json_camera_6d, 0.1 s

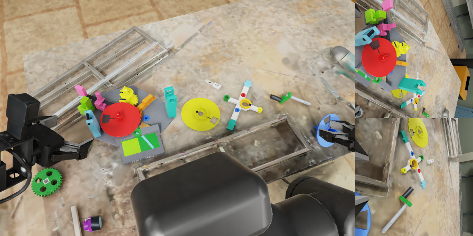R 490 36 849, -54 -25 80, 80 -45 39, 51. L -237 27 626, 43 -30 85, 85 45 -27, 107. Camera 877, 0 -52 -86
{"right": {"position": [0.490, 0.036, 0.849], "rotation": [-0.265, -0.854, -0.447, 0.799, -0.454, 0.394], "gripper": 0.051}, "left": {"position": [-0.237, 0.027, 0.626], "rotation": [0.301, -0.842, -0.448, 0.850, 0.450, -0.274], "gripper": 0.107}}

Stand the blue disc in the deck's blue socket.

{"right": {"position": [0.519, 0.043, 0.861], "rotation": [-0.294, -0.859, -0.420, 0.814, -0.455, 0.362], "gripper": 0.050}, "left": {"position": [-0.237, 0.027, 0.626], "rotation": [0.302, -0.842, -0.448, 0.850, 0.450, -0.273], "gripper": 0.107}}
